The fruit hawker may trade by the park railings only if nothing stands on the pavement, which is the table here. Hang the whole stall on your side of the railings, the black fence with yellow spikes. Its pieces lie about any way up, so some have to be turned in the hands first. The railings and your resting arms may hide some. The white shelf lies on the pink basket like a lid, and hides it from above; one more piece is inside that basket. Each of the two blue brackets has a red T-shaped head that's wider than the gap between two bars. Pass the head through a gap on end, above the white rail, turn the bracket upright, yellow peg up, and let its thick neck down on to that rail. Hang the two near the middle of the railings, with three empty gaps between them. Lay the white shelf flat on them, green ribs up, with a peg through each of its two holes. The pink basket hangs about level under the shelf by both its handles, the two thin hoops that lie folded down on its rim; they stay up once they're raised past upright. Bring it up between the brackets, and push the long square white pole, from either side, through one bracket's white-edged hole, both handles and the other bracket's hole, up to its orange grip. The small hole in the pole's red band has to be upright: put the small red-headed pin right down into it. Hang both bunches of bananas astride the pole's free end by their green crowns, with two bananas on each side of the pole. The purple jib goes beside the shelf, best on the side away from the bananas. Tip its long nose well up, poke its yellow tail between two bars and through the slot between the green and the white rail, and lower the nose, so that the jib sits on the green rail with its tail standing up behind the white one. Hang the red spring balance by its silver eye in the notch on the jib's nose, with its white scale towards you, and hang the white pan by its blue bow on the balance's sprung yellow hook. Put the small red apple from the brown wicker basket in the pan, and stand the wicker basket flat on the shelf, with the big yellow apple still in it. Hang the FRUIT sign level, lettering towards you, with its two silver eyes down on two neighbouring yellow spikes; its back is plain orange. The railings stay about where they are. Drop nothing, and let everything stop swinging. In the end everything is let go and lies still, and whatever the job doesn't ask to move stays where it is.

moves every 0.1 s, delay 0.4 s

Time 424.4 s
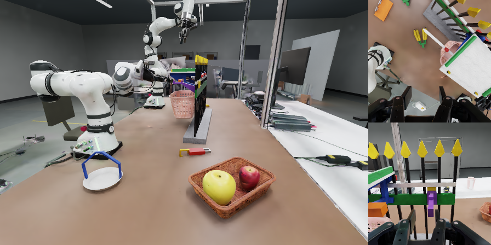C519 R480526525596523485484500401037e313524486 L495457658482596480551492414054e419442726

R498498498
hold
hold
hold
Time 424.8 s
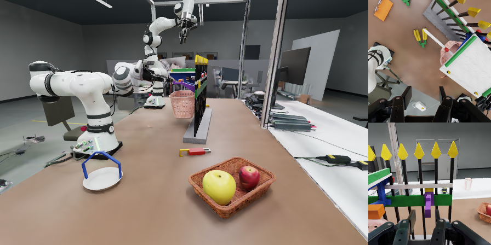C519 R479525523596521481481500402037e312525485 L495457658482596480551492414054e419442726

hold
hold
R491497497497499508500
R481494493493499515500
